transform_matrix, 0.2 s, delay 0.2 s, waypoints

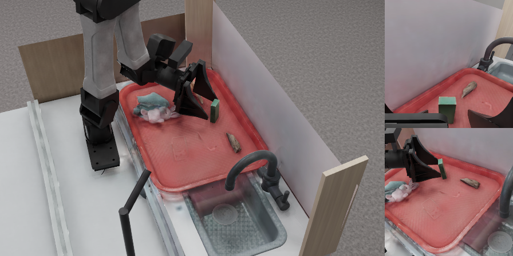R 293 5 45, 75 -64 -18, -65 -76 4, 70. Camera -11 -872 904, 20 68 -71, 96 -28 0
matrix: 0.160 -0.648 0.745 0.293 -0.086 -0.761 -0.643 0.005 0.983 0.039 -0.177 0.045; gripper: 0.070

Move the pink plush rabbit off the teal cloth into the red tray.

matrix: 0.123 -0.654 0.746 0.275 -0.110 -0.756 -0.645 0.025 0.986 -0.002 -0.165 0.071; gripper: 0.067
